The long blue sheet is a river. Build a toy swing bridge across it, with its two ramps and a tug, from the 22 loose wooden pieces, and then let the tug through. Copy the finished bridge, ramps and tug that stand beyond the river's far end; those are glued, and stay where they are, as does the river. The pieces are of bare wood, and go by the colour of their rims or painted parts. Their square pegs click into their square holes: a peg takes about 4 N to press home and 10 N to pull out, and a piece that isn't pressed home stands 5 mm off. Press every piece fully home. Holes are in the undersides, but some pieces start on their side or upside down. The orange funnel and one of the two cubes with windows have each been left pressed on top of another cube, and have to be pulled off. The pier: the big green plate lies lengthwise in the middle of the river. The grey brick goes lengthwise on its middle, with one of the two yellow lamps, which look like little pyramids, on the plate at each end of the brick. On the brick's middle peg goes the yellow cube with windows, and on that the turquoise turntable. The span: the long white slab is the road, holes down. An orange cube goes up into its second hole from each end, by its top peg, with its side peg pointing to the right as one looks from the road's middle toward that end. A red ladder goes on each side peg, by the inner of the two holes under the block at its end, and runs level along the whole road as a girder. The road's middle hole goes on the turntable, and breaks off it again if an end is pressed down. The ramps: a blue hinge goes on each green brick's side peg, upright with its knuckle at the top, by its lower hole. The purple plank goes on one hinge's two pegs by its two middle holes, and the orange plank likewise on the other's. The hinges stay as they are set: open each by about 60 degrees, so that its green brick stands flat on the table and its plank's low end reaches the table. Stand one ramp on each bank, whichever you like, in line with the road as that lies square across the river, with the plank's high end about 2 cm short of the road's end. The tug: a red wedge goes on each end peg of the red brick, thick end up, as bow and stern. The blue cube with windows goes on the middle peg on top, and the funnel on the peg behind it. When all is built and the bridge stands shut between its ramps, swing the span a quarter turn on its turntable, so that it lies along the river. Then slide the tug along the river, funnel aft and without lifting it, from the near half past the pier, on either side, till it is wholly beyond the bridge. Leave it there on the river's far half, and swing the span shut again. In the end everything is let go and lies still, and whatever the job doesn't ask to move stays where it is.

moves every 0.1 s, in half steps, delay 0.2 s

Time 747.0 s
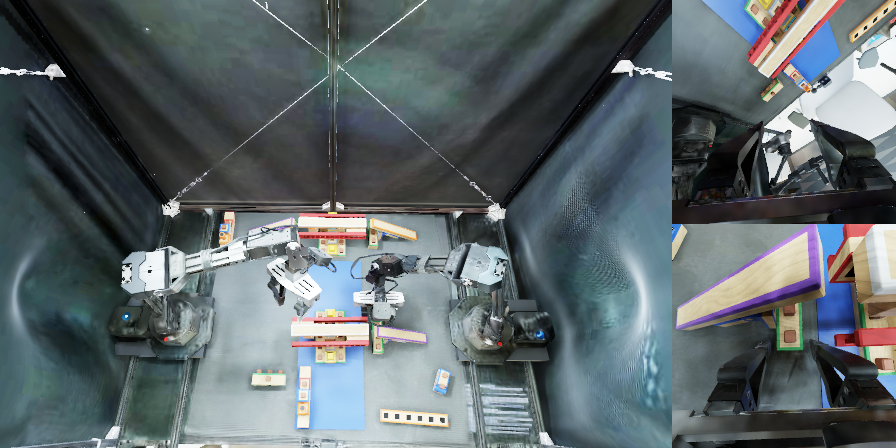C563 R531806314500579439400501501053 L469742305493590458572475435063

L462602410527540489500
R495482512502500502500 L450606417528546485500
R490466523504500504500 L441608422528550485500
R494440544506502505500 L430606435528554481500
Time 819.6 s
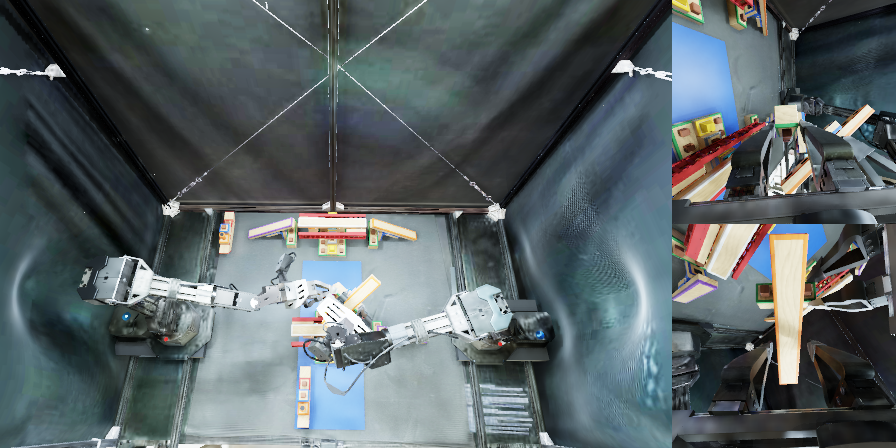C563 R510740316516573567428463558045 L498756324586543528545411499031

R503478470488498495500 L486508541517518510490
R506484478484498495500 L474512558521520512490
R512490483482498494500 L468514557521520514490
R515494485478498494500 L457516550524528518490
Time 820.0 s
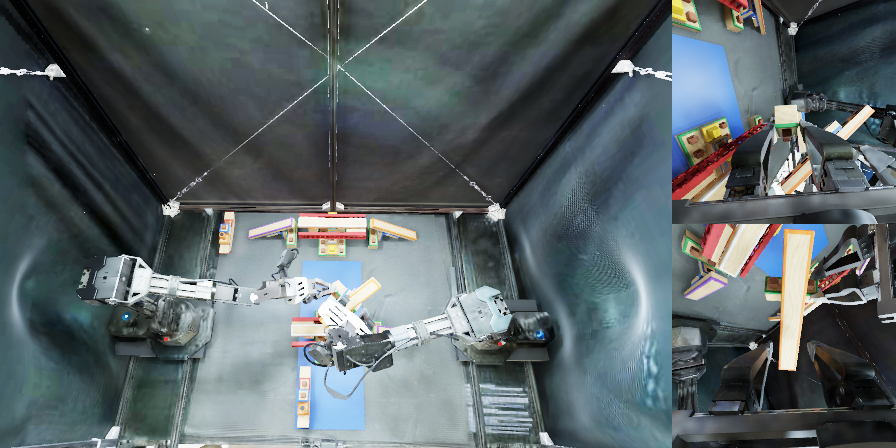C563 R511736312517577561427468560045 L496758330586545523549414486031

R519490486476498496500 L449516545528536523490
R521488492478498500500 L442510535530542525490
R518490496480498500500 L438502522528546525490
R516498498484500500500 L438492502528548523490
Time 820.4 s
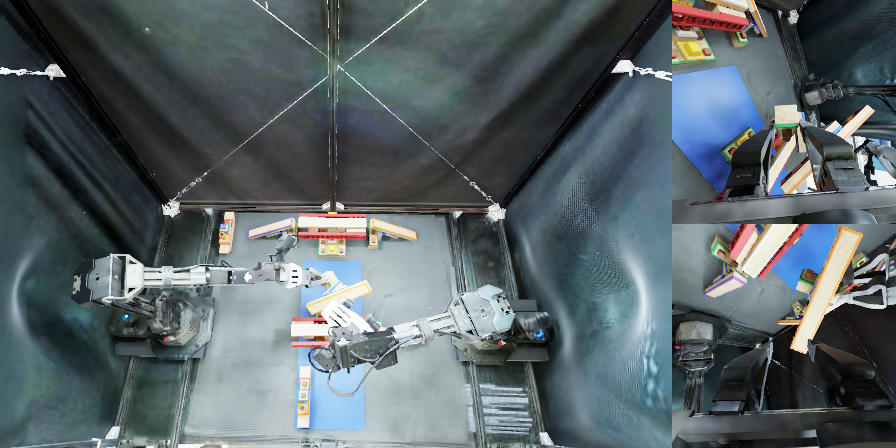C563 R514735309518583553426476562045 L490760336584552514553424463031

R514504499486500501500 L443482489530550521490
R510510501490500501500 L450468475531550517490
R506514503494502503500 L455462470531550517490
R504518504497504506500 L455456468531550515490
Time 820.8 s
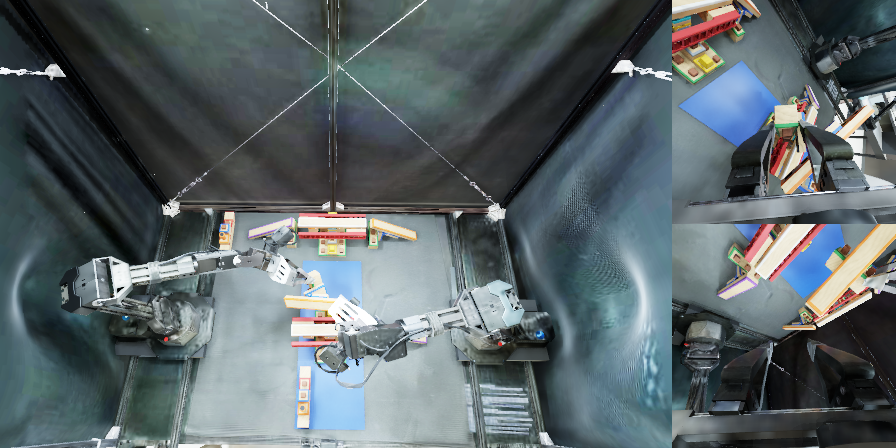C563 R517734308517587546425481564045 L479759334578563498546440434031

R502520504497504506500 L455456464531550515490
R500522504499504506500 L456456460531548515490
R499524506502504504500 L456458456531550515490
R497526508501504506500 L457464450531552515490
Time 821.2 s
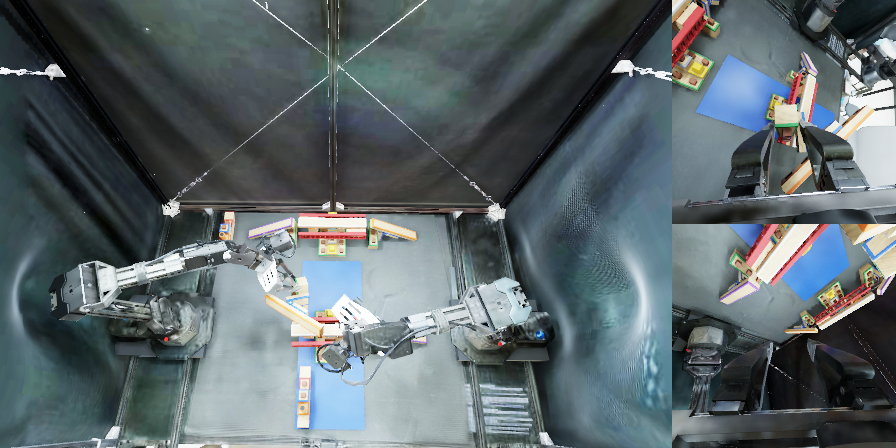C563 R518737308514588545427479565045 L470753328568572488527459413031

R495526508503502506500 L458466452531550517490
R495524510503502506500 L460472454533548517490
R495524508503502506500 L462476456533548517490
R495522508503502506500 L466488461532548519490
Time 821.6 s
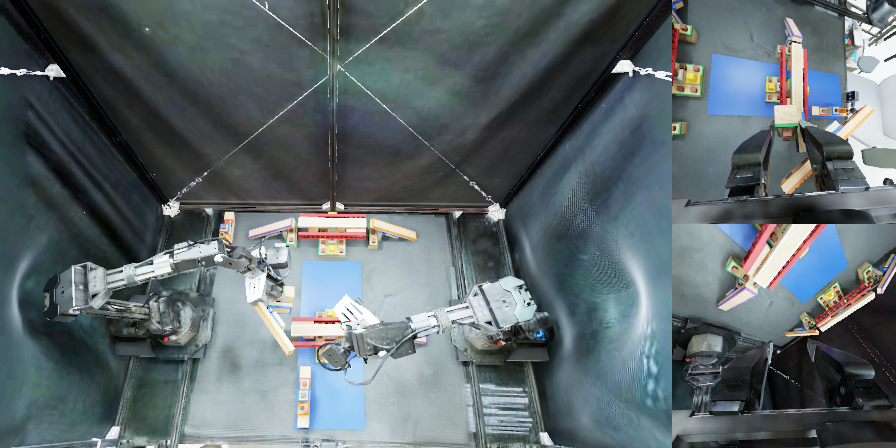C563 R518740309511588546430475567045 L462748321555582483500479402031

R493522509506502505500 L467492465532546521490
R493520509506500505500 L473502467534546523490
R493518509506498505500 L479516470534544525490
R495514510504498504500 L485526470534544527490
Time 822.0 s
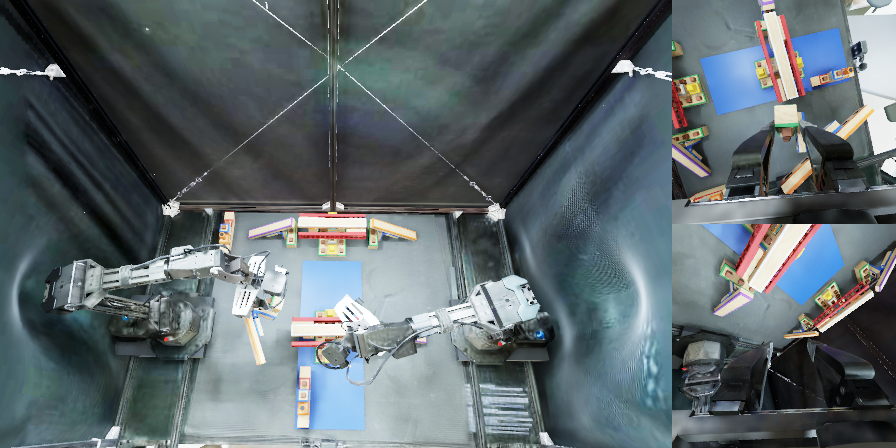C563 R517743310509587548432470567045 L456747315540591487472498404031

R495512512504498502500 L491532473534542527490
R495512512 L494542475535542529490
R493510509504498500500 L496548474535542529490
R495506512 L500554476535542529490
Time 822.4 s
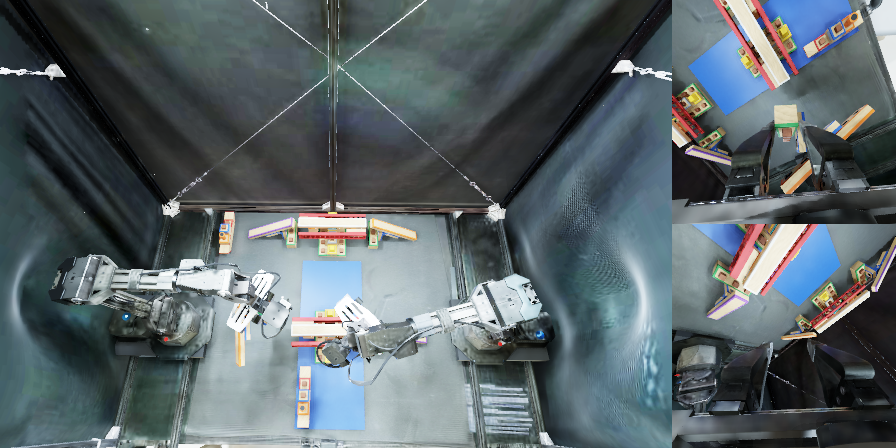C563 R517745311506587549432468565045 L453752310522598499446511417031

R495504514504496498500 L502558474536540527490
R495502514 L502564476538540528490
R497500514 L500566478540540528490
R496500516500496496500 L498570480540542528490
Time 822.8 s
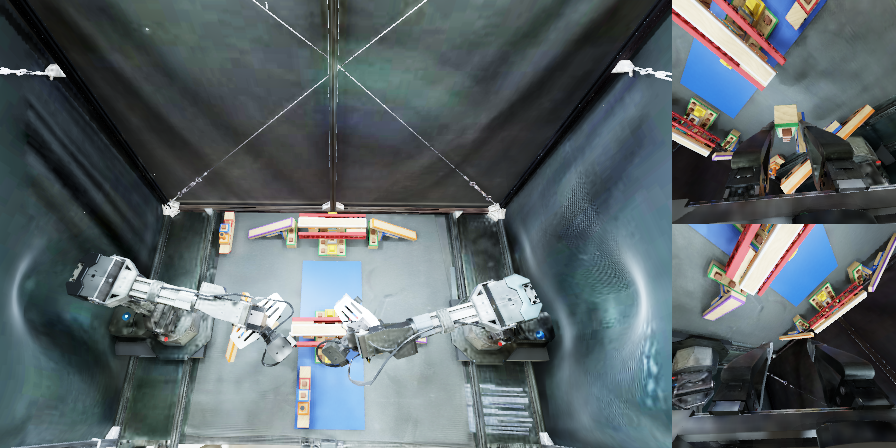C563 R516745312505586551431466564045 L453761306507598517424516438031

R496498516500496496500 L494574481539540530490
R494496518500496496500 L492574481540542528490
R495494514 L490574483542542528490
R495492514500496496500 L487570485540540526490
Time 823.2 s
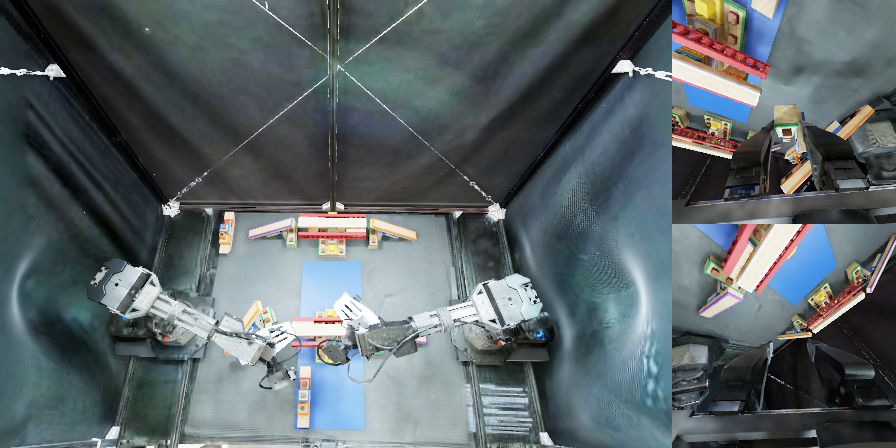C563 R516745314506586551429467562045 L454773302500593538408514464031

R495490514 L487564489538538524490
R493490511 L489556493532532521490
R493492511500498498500 L490550497529528517490
R493492511 L500554500521520512490
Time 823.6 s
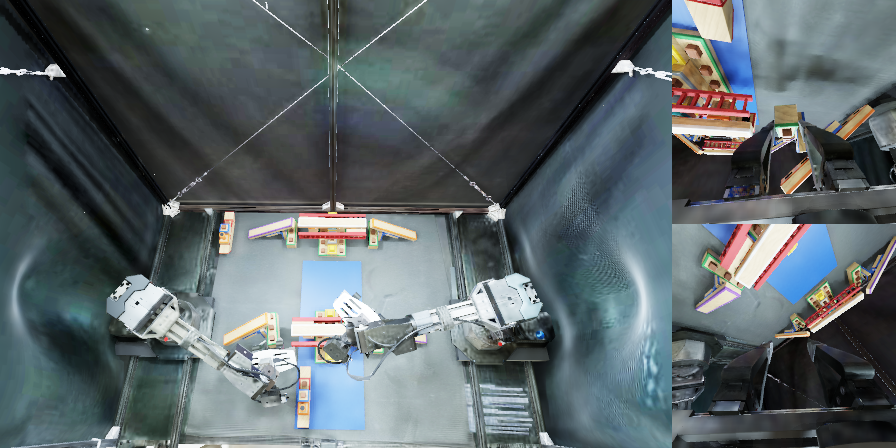C563 R516744315506586551427469561045 L454785298500582558400505492031

R493496509 L508560503515514509490
R491498507 L510550505510506505490
R493498507 L505536507506502503490
R493500507 L501518508
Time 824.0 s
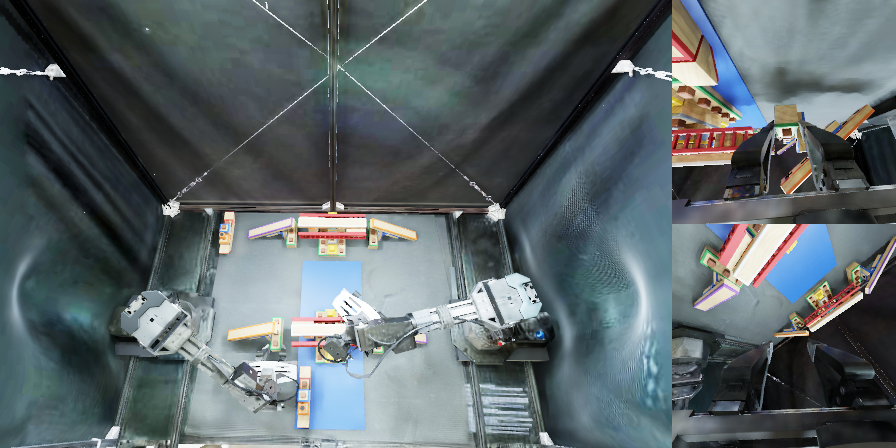C563 R516743315506586551426469560045 L456793297502577563400501502031

R493500505 L499506508
R493502505 L497500506
R496504502 L497498508504496500490
L495500508
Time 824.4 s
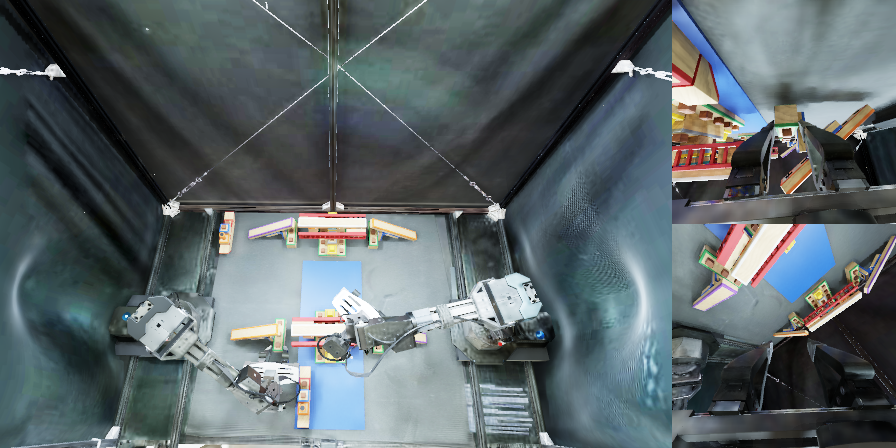C563 R516743316506586551427469560045 L456795297502577564400500503031

L497498508
L497498506
L497498506
L498498504
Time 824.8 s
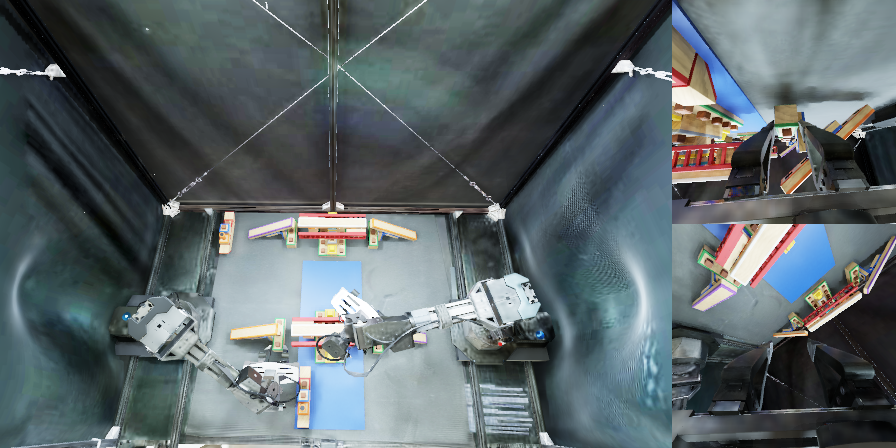C563 R515743316506586551426469560045 L456795297501576565400500502031

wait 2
L506506501498498500490
L512512501496498500490
L516516502494498499490
L516520500494500499490
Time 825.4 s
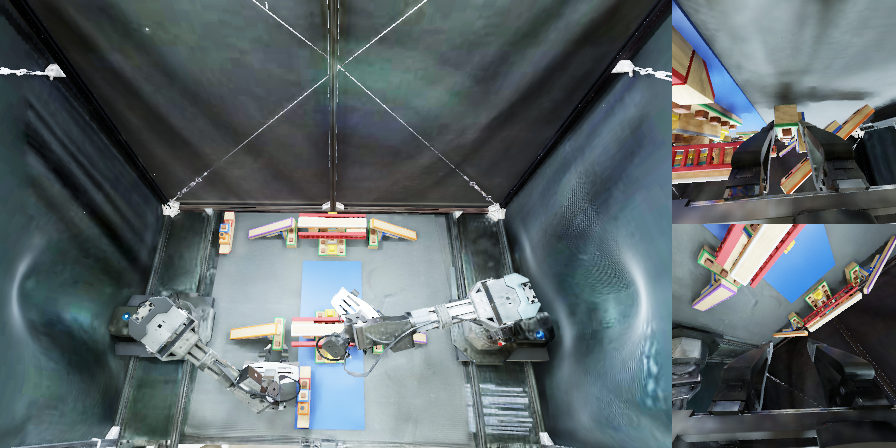C563 R515743316506585551426469560045 L456796298501576565400500501031

L512522497
L508522497
L504520496
L504518496
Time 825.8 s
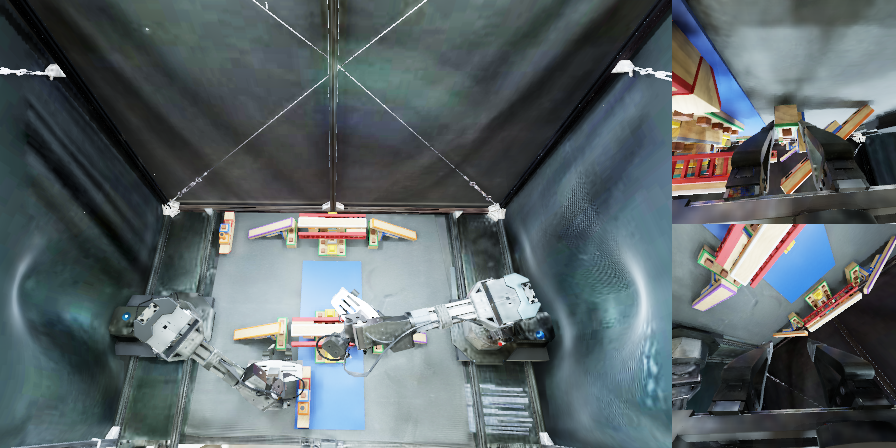C563 R515743316506585551426469560045 L458800298500578563400500501031

L502512498
L500506498
L500506498
L500506498
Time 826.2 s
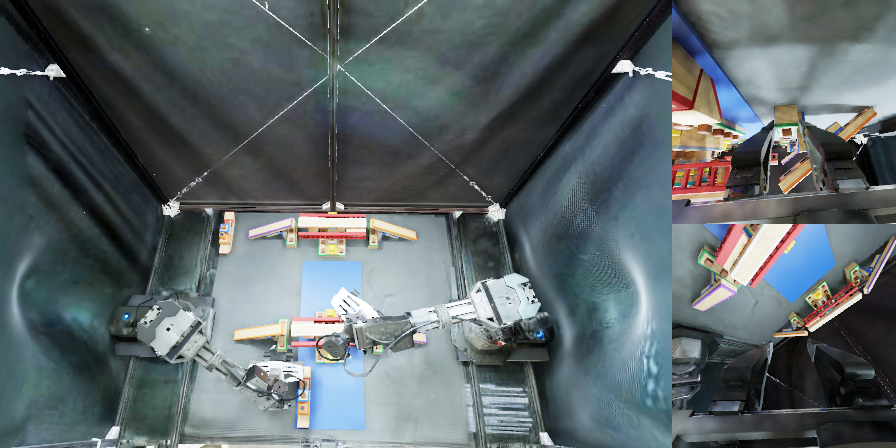C563 R515743316506585551426469560045 L458801298501578563400500501031

L500506500
L500506498
L500504498
L500504498
L500504498
L500504498
L500504498
L500504498
L500504498
R494508497496504504509 L500504498498500500523
R488516495491510507509 L500504498498500500523
R475534488481526514505 L500504498498500500519
R464550478472538519500
R452558473466548521500
R449560469464554523500
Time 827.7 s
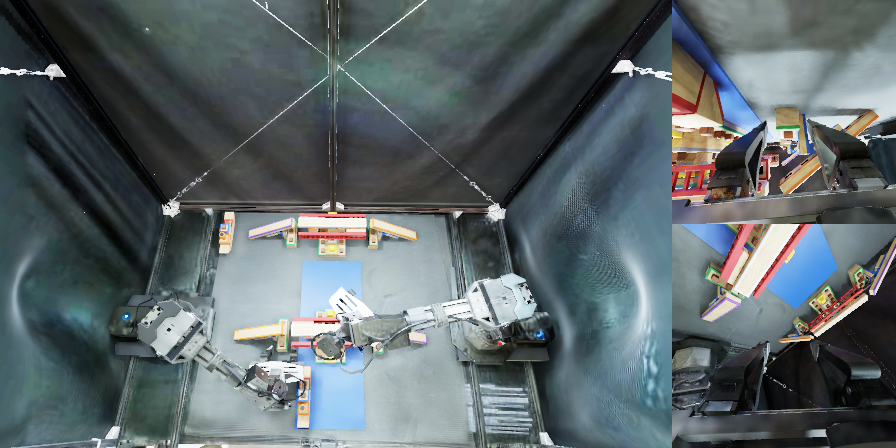C563 R511749314507591540440472575053 L459802298501578562400501501052

R447558469462556522500 L504480484498500498500
R445554467462558520500 L509462471496500496500
R447546469464556517500 L500434442491502493500
R449542471466552515500 L487412420485504493500
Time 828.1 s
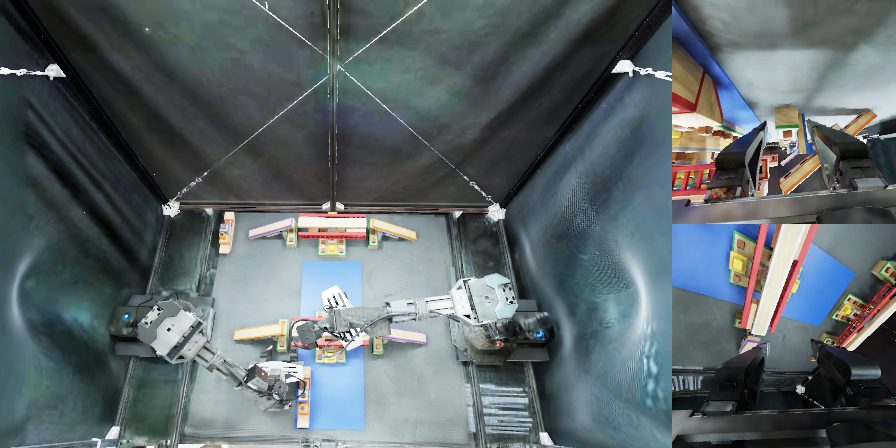C563 R503759310505598520469482593053 L459800297500578562400501499052

R458546478473540511500 L460408410475508490500
R467552483477532510500 L442410410465510487500
R481542488485518507500 L437428428467510489500
R495536493494508501500 L437448446473508491500
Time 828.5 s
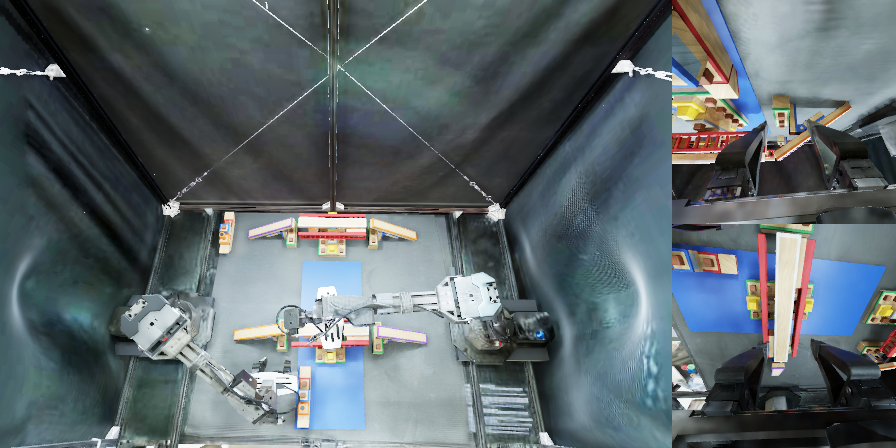C563 R495767306501600503496497600053 L454787284506585552400506501052

R502522496 L451472469482506496500
R506514497 L463486482488504499500
R506506497 L479496492
R506504497 L488498495
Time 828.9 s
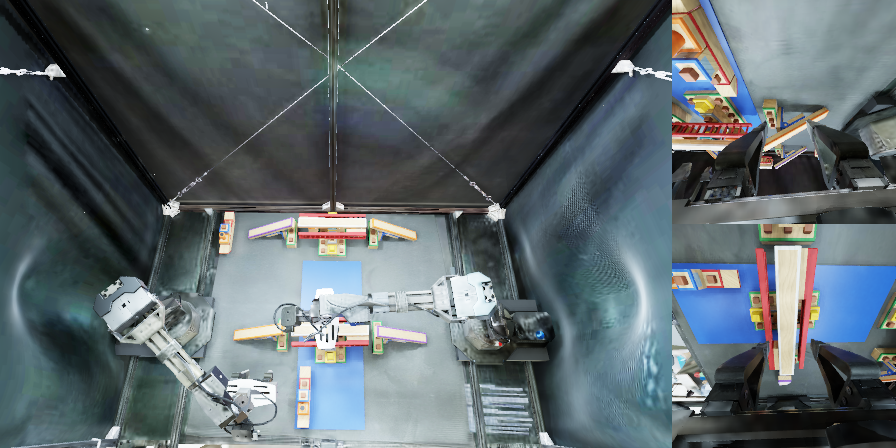C563 R494771306500600501499499600053 L445780278510591540401510502052

R506502497 L494498495
R504502496 L494498495
R502500496 L494498495
R502498496 L496498496
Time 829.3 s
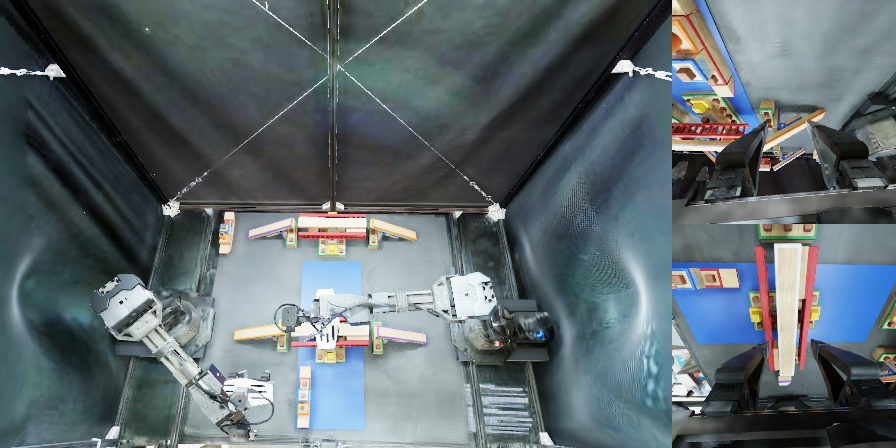C563 R494772306501600501499499600053 L445780278510591540400510502052

R502496498
R500496498
R500496498
R500496498
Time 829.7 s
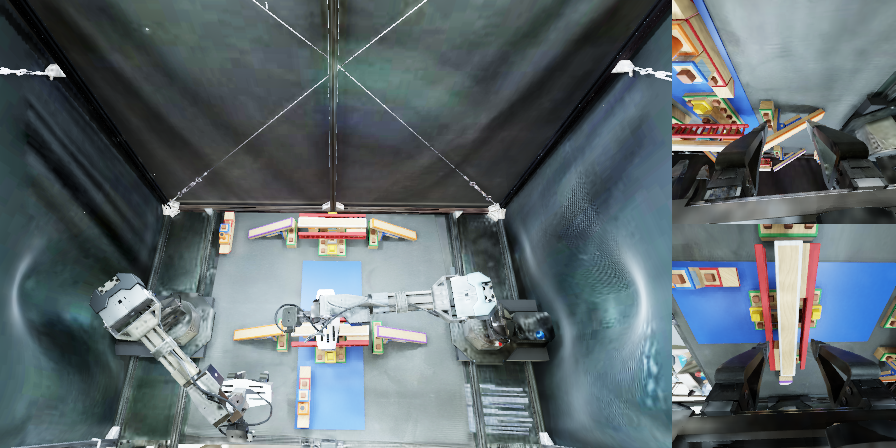C563 R494772306501600501499499600053 L444780277510591539401510503052

R500496498
R500496498
R500496498
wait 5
R500512502
R500526500
R498542500498502502500
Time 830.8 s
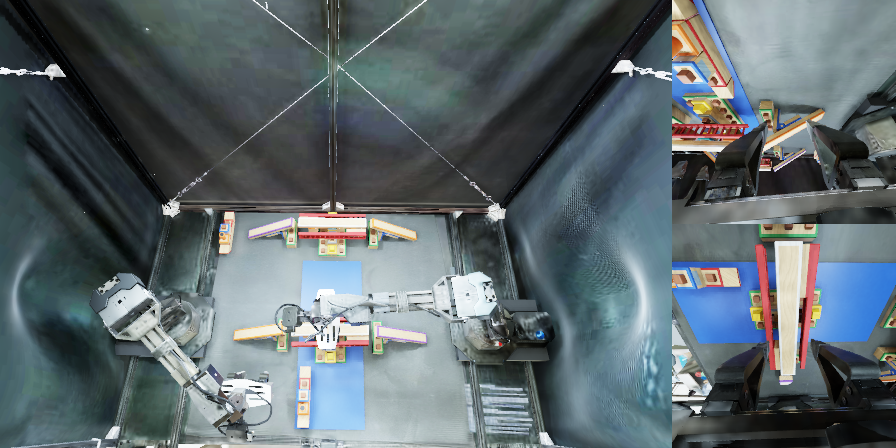C563 R495773306501600501499499600053 L444780277510591539401510503052

R498556500
R500548500
R500540502
R502530502
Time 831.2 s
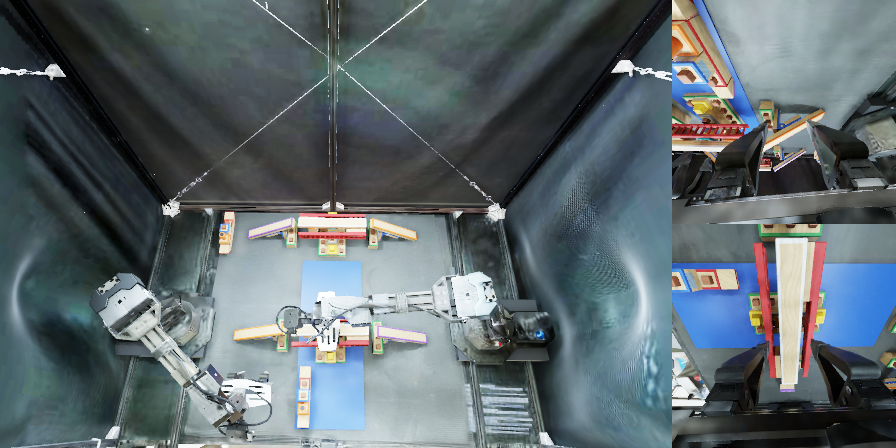C563 R494778305499600500500500600053 L444780277510591539401510503052

R502522502
R500518502
R500516502
R502512502
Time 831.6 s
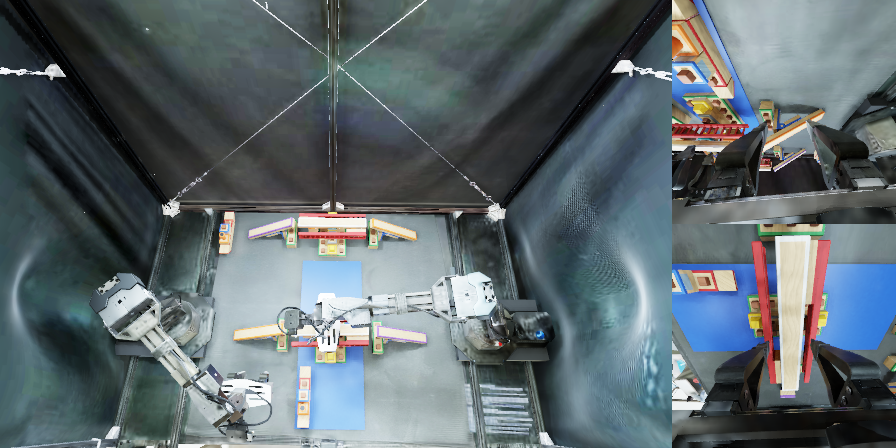C563 R494780305499600500500500600053 L444780277510591539401510503052

R500504502
hold
hold
hold
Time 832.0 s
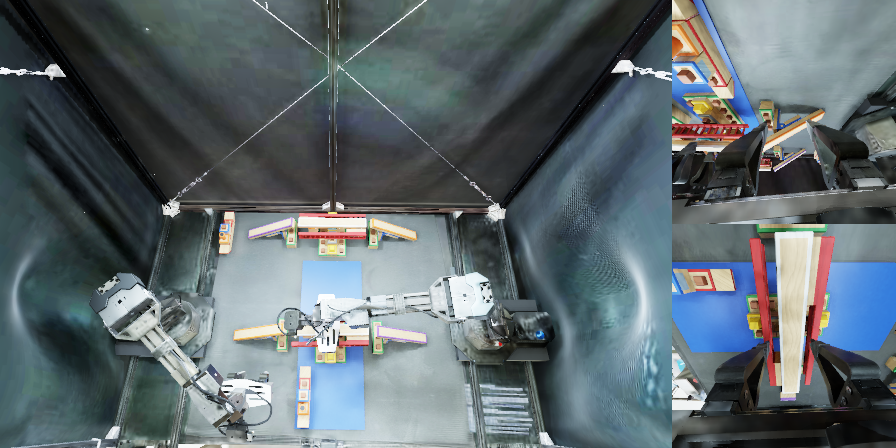C563 R494782305500600500500500600053 L444780277510591539401510503052

hold
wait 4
R500498500500500500460
R500500500500500500460
R500498500500500500460
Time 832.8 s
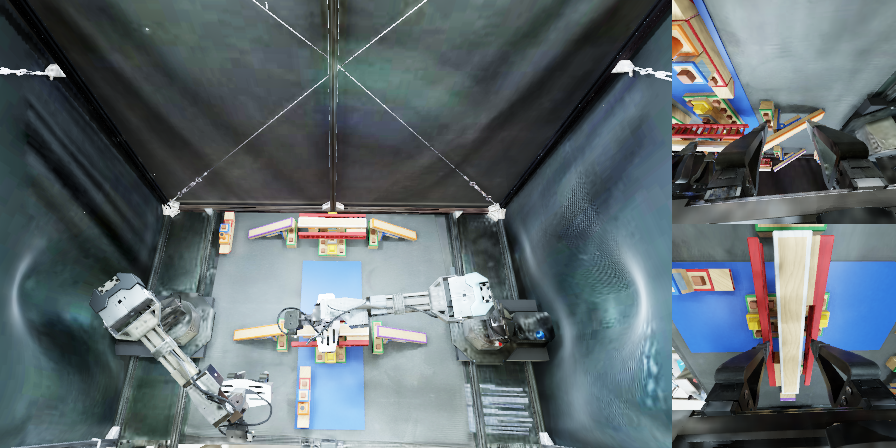C563 R494782306500600500500500600036 L444780277510591539401510503052

R500498500500500500471
R500500498500500500471
R500498500500500500471
R500504500
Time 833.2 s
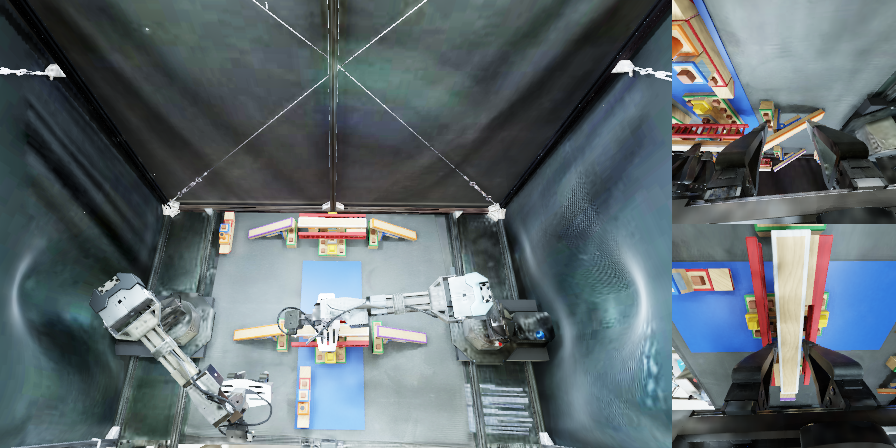C563 R494782306500600500500500600031 L444780277510591539401510503052

R498506500
R500506500500492500490
R500506498500484500490
R498506500500472500490
R500506500500462500490
R500504500500458500490
R500506498502456500490
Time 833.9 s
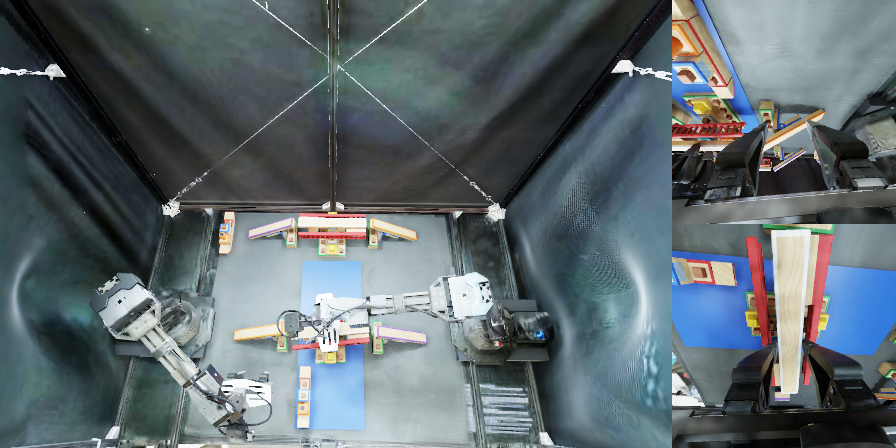C563 R494782306500600499486501599031 L444780277510591539401510503052

R500504500502458500490
R500506498500456500490
R500506498500456500490
R498504498500456500490
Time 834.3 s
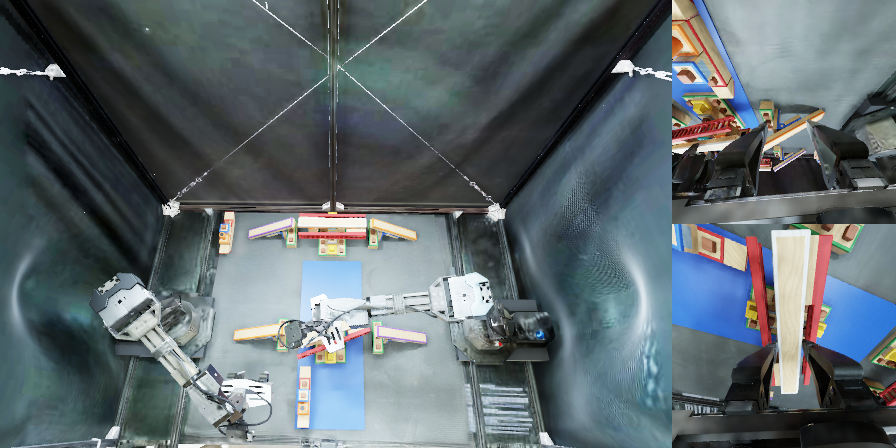C563 R494782306500600500461501592031 L444780277510591539401510503052

R500506500500456500490
R500506500500456500490
R500504498502456500490
R500506500502458500490
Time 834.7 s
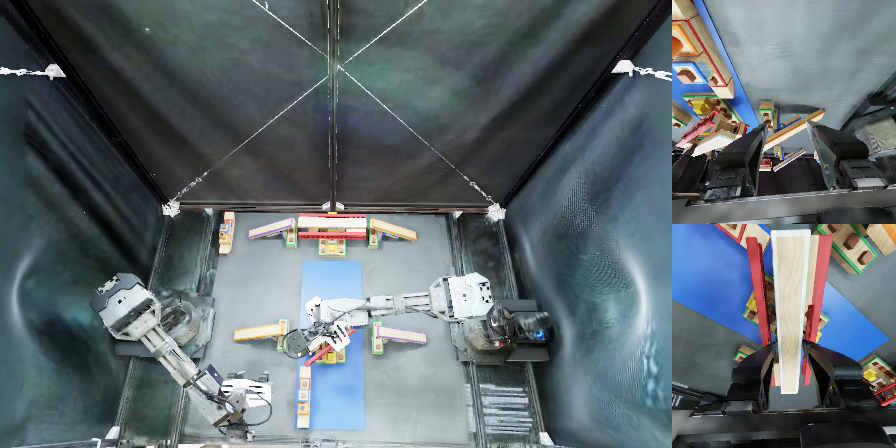C563 R494782305501600500437501578031 L444780277510591539401510503052

R500506498500456500490
R500506500500456500490
R502506498500456500490
R502506498500456500490
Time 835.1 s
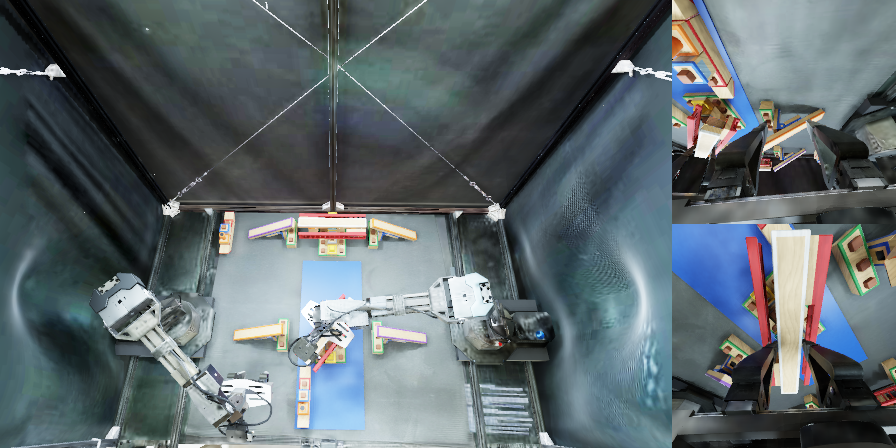C563 R494782305501600500417501556031 L444780277510591539401510503052

R502504498500456500490
R502506498500456500490
R504506498500458500490
R502504496500458500490
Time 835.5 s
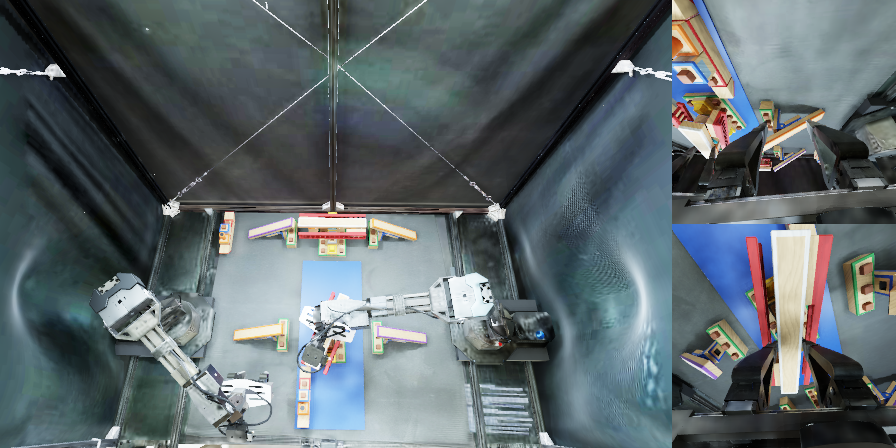C563 R494782305501600500406501535031 L444780277510591539401510503052

R502504496500460500490
R502506496500462500490
R504506498500472500490
R504504498500480500490
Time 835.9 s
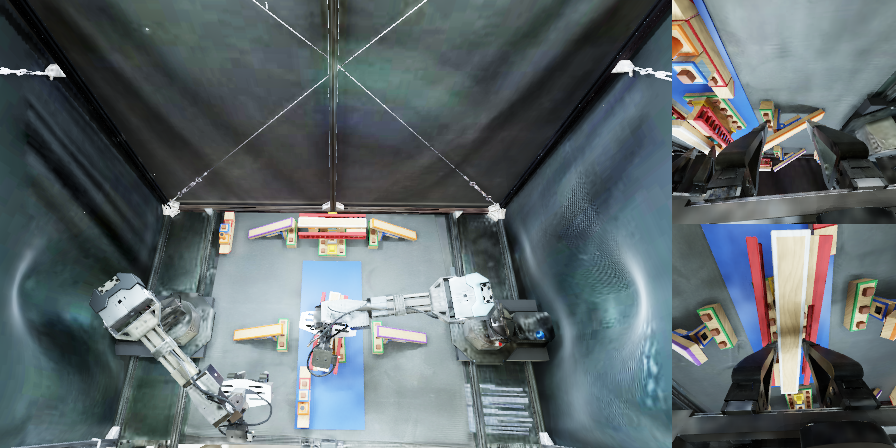C563 R494782305501600500401501511031 L444780277510591539401510503052

R504506498500488500490
R504504496500494500490
R506506499
R506506499
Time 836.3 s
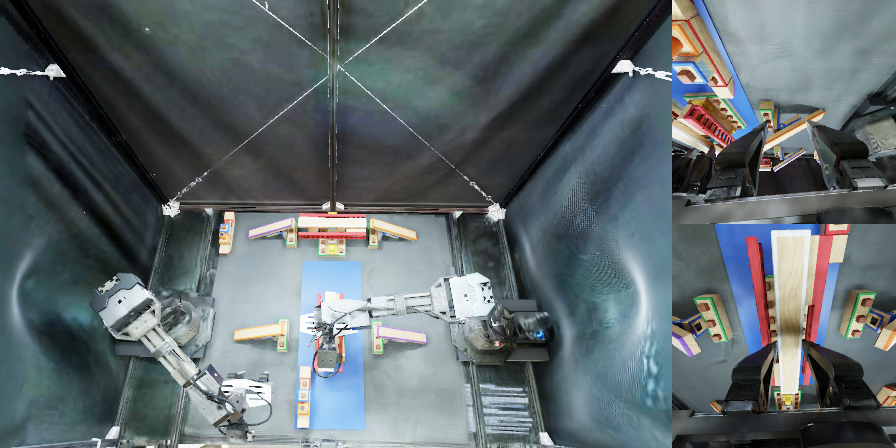C563 R494782305500600500400500503031 L444780277510591539401510503052

R504504498
R502504498
R502504498
R504504498
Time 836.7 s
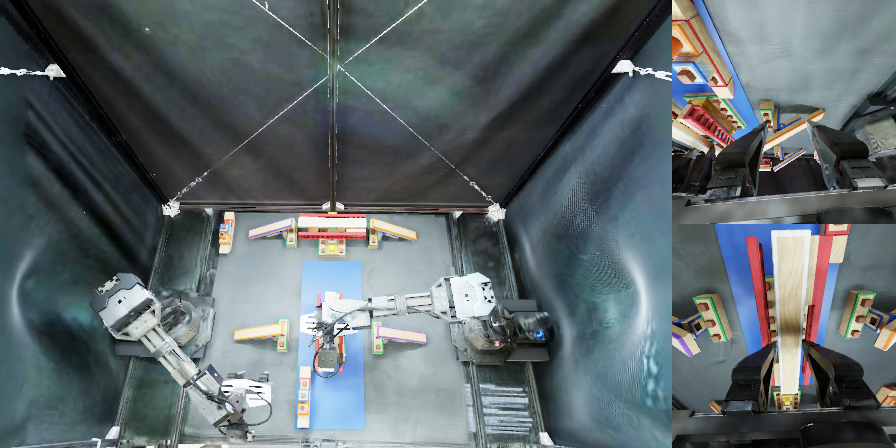C563 R494782305500600500400500503031 L444780277510591539401510503052

R502504498
R504506498
R502504500
R502504498
hold
hold
hold
hold
R502504500
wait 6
R502502498500498500520
R502502500500500500520
R500500500500500500517
R496494498
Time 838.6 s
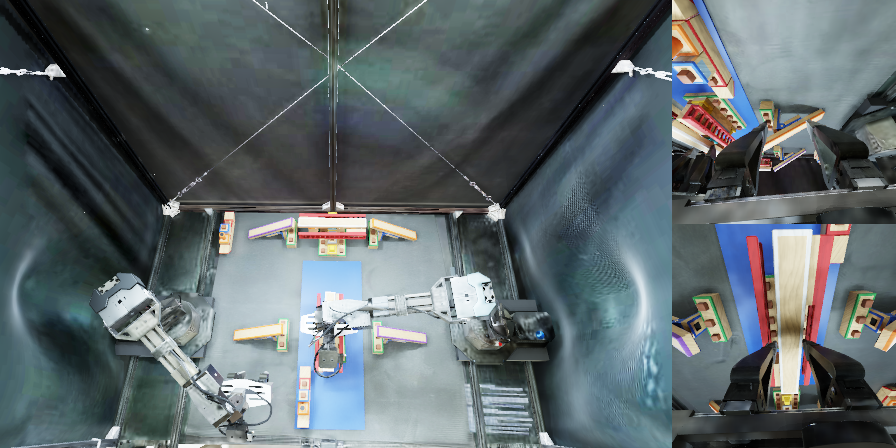C563 R495783305501600500400501503047 L444780277510591539401510503052

R496492500
R494492499
R494492497
R494492499 L511498493498500502483
R494494499 L519496486493498505483
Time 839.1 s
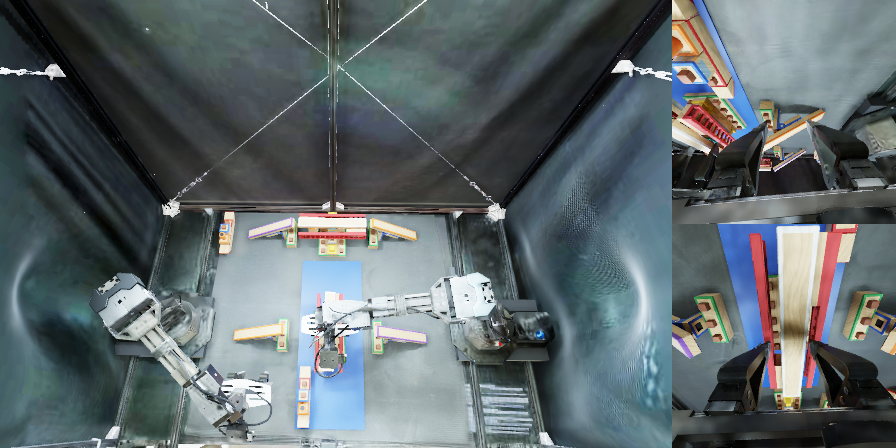C563 R495783305501600500400501503049 L444780277510591539401510503052

R496494500 L549492469481496510490
R498498498 L574490459473494513500
R502480500 L603482456465494513500
R504462500 L617476453459496512500
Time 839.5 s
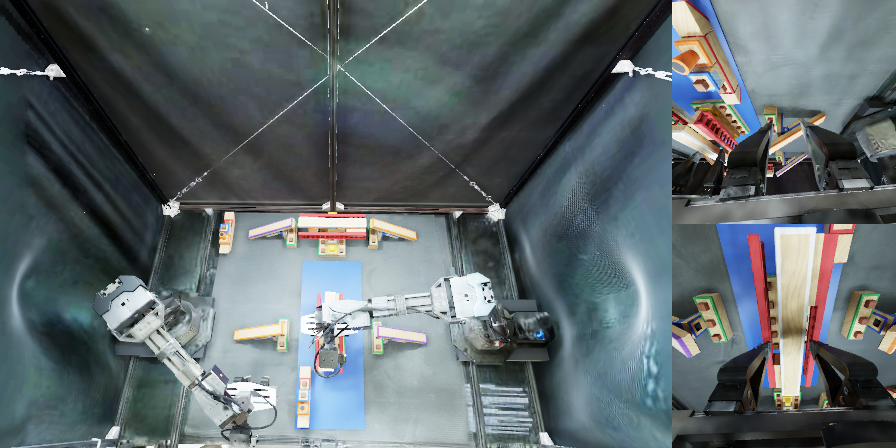C563 R495783305501600500400501503049 L450779272506595531400505502036

R519438530502518502500 L618474463459498506500
R533424557501534506500 L611476474462498502500
R552436583501550508500 L582500482474500502500
R571458603499560506500 L557522489482498500500
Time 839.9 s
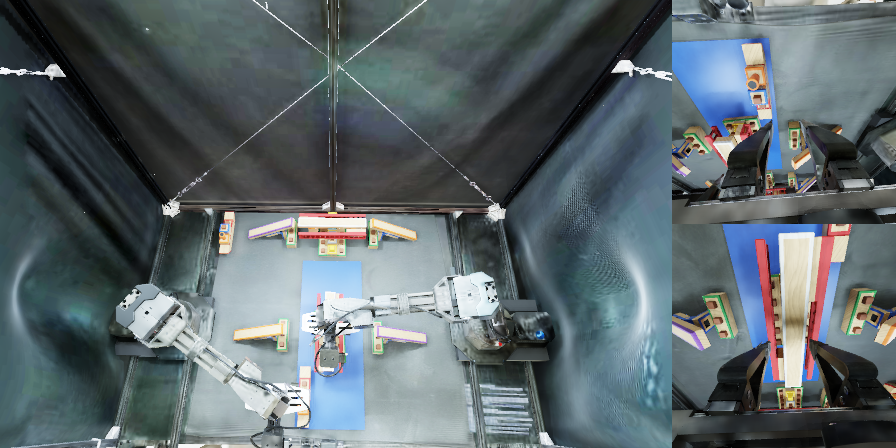C563 R497775307499600500400499509049 L469775265500600508400500501036

R568480591500556504500 L531528493490500499500
R558488570500546502500 L516524496494500499500
R542496546500532502500 L510512499
R531502529500522500500 L506508501
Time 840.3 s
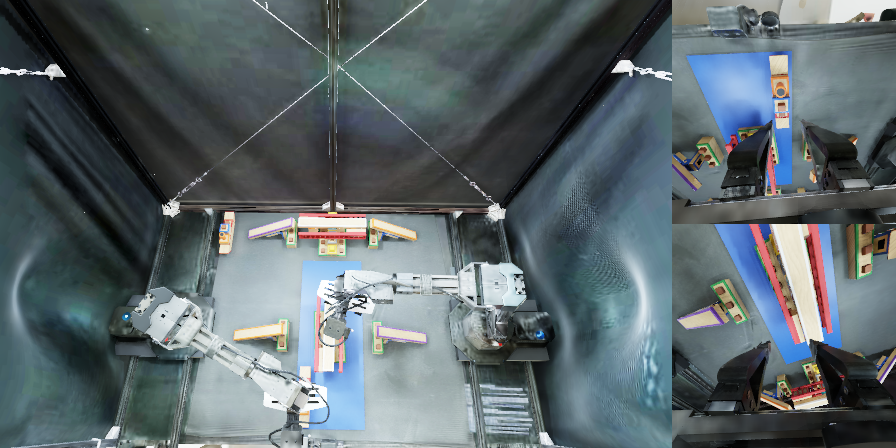C563 R507768322496600501409496541049 L476779264500600501400500501036

R518506518500512500500 L504504502
R513506511500506498500 L506504505
R509506509 L504502504
R507508509 L504504504
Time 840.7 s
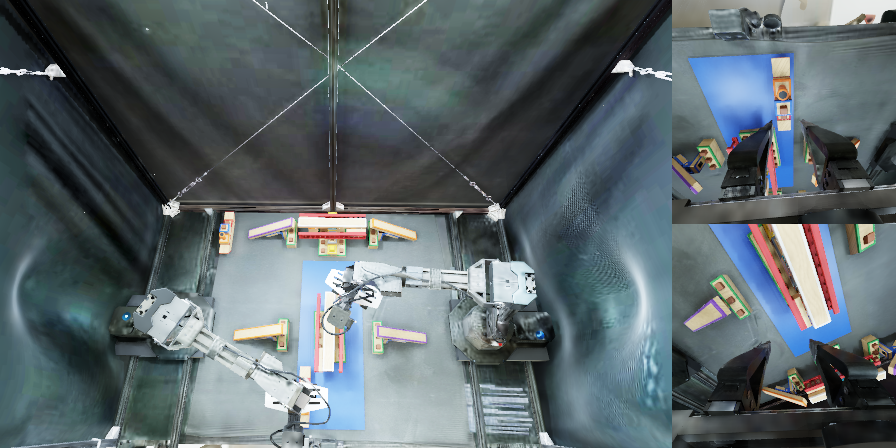C563 R509767325495600501412495547049 L476780264500600501400500501036

R507508507 L504502502
R507506507
R507506507
R504504504
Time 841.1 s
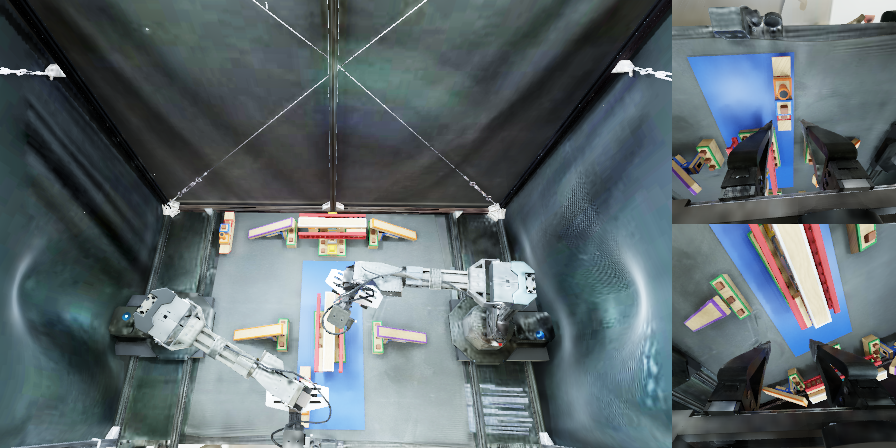C563 R510768325495600501412495548049 L476780264500600500400500501036

hold
hold
hold
hold
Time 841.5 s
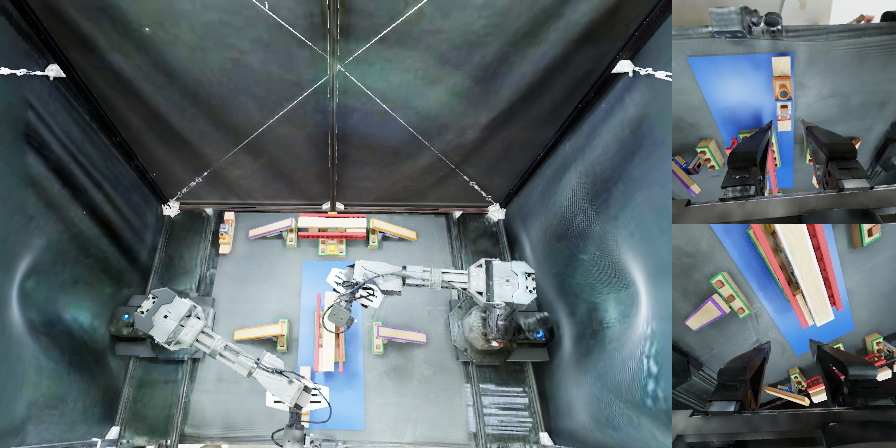C563 R510768326496600501413496549049 L476780264500600500400500501036

L500510500
L502522500
L500540500498500498500
L496556502
L494548501
L494538503
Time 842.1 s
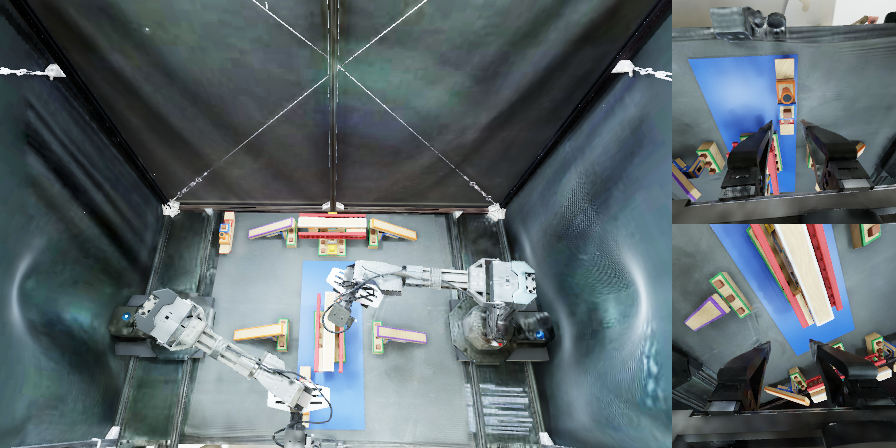C563 R510768326496600501413496549049 L477785263502600499400502501036

L494522503
L493514505
L494508503
L494506503
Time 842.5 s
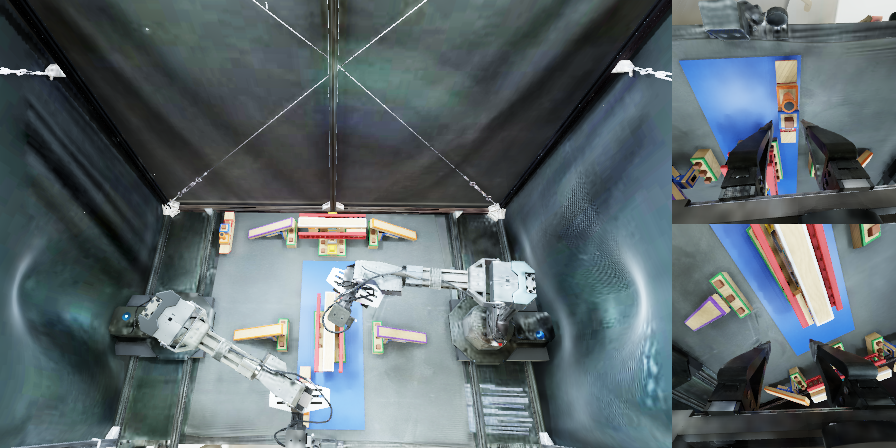C563 R510768326496600501413496549049 L477789263502600499400502501036

L492508503
L492506503
L494504503
L496502502
hold
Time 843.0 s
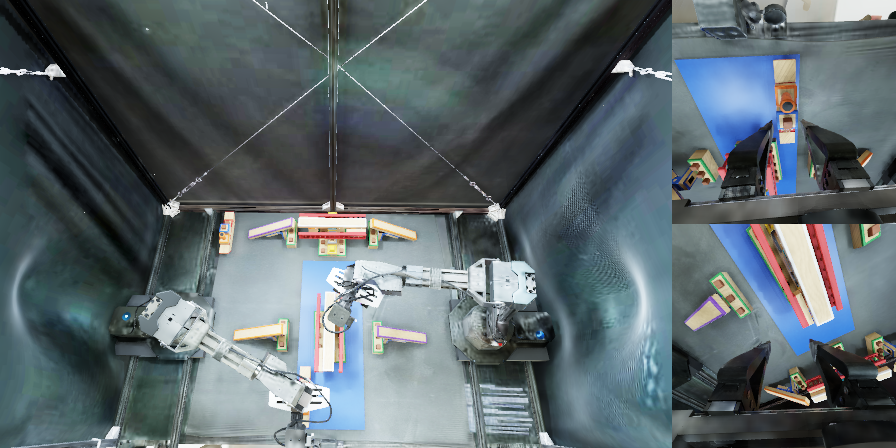C563 R510768326496600501413496549049 L477790264501600499400501501036

hold
hold
L502498500500500500463
L500498498500500500463
L500498500500500500477
